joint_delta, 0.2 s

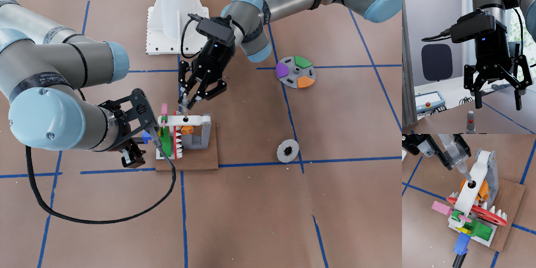R joints 55 -33 74 -112 146 -73, 593 -120 238, -35 18 -92, 89 36 -27, 86. L joints -23 -123 -93 -159 -59 -28, 524 7 273, 78 -57 -27, -59 -81 -1, 22. Camera 863 -5 804, -43 7 -90, 7 100 4

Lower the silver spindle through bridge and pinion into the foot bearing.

R500500500500500500501 L505498520481506500478
